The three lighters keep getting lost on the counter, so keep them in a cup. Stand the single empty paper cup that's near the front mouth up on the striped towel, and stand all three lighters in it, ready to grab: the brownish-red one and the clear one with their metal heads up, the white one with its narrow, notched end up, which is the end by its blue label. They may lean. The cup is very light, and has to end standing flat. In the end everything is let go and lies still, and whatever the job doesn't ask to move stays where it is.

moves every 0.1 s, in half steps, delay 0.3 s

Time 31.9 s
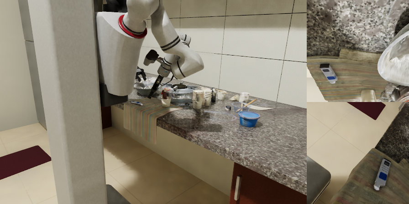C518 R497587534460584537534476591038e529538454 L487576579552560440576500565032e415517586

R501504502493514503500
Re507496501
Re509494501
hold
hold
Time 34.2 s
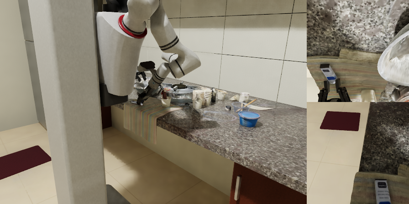C518 R483601546451577541564500577021e528537459 L487576579552560440576500565032e415517586

R500492500500500500493
R502482499502498499490
R507466495512484491490
R510452492519472484490e548470491
R520448486535454473490e559462481
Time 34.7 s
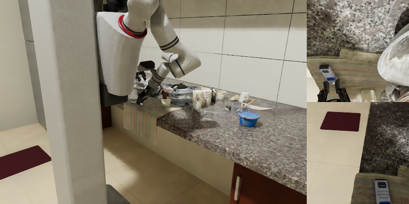C518 R483600546451577541564500577021e529537459 L487576579552560440576500565032e415517586

R536448481546440464490
R548454474547438462490
R553456472548436459490
R564462472548438459490
R569464473550438458490
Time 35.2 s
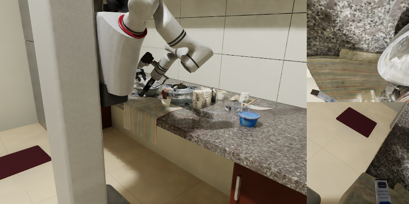C518 R488586542450575544516458589021e540529453 L487576579552560440576500565032e415517586

R573470473550438458490
R572474476548438457490
R571478478548440457490
R567482480548440457490
R563490486547442455490
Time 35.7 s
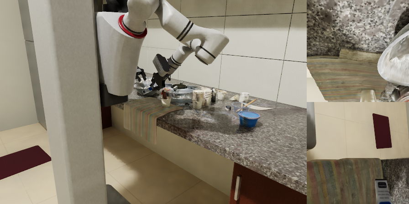C518 R504576536451572549445431546021e549521442 L487576579552560440576500565032e415517586

R555492491547442455490
R541498501547442455490
R533502508547442455490
R513506521542448460490
R501508530537454464490
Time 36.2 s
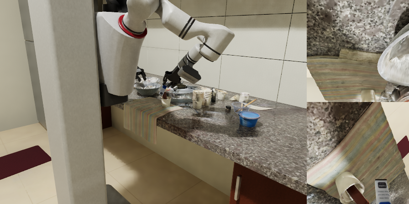C518 R519573533452570553413456479021e550518437 L487576579552560440576500565032e415517586

R492508529527468476490
R493508525514484488490
R494504513507492495490
R497502503
R498500501
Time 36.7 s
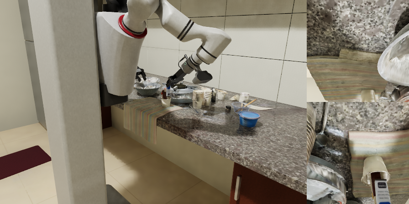C518 R522575539452567556423498436021e549521440 L487576579552560440576500565032e415517586

hold
hold
R497508499
R497514499
R497532499501502502490
R499546498503502503490
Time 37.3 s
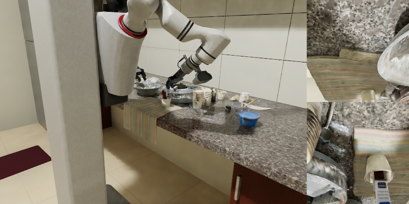C518 R521575540451567557425500434021e548521442 L487576579552560440576500565032e415517586

R497548497
R496540500501500504490
R496528501
R498522501
R498512501
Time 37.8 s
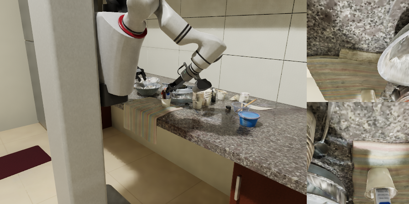C518 R521585540450565558425501434021e545526442 L487576579552560440576500565032e415517586

R497508499
R498506501500500500514
R498504501500502500513
R500502500500500500509
hold
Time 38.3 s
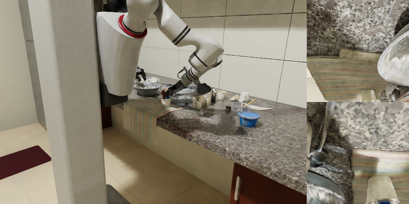C518 R521588540450564558424500434022e543527443 L487576579552560440576500565032e415517586

hold
hold
hold
R502496495
R507490491
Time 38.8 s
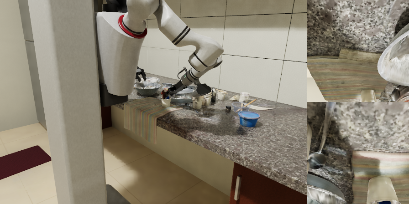C518 R521589540450565558424500435032e543527442 L487576579552560440576500565032e415517586

R522476474
R536466460
R546460449
R549458444
R539470457
R527482470
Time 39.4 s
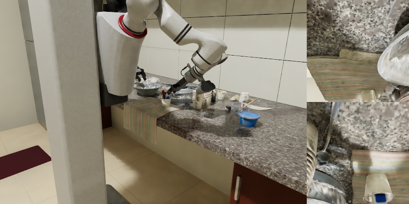C518 R525582534450564558425500434032e545525438 L487576579552560440576500565032e415517586

R511492485
R506500493
hold
hold
hold
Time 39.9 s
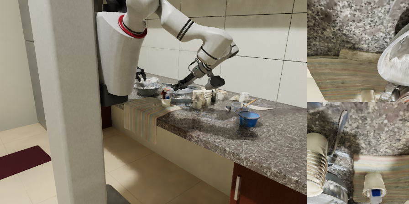C518 R532576527450564558424500434032e548520433 L487576579552560440576500565032e415517586

hold
hold
hold
hold
hold
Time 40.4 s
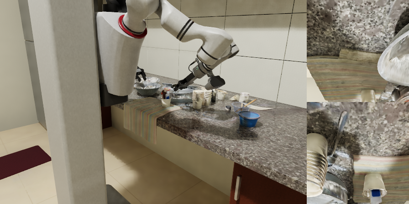C518 R532577527450564558424500434032e548520433 L487576579552560440576500565032e415517586

hold
hold
hold
hold
hold
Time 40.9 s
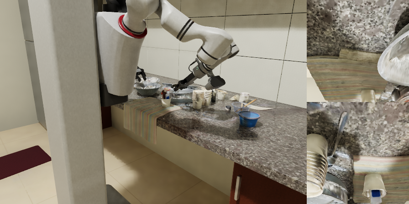C518 R532577526450564558424500434032e548520433 L487576579552560440576500565032e415517586

hold
hold
hold
hold
hold
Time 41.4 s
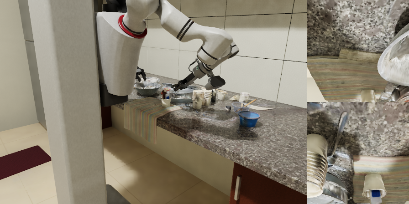C518 R532577526450564558424500434032e548520433 L487576579552560440576500565032e415517586

done
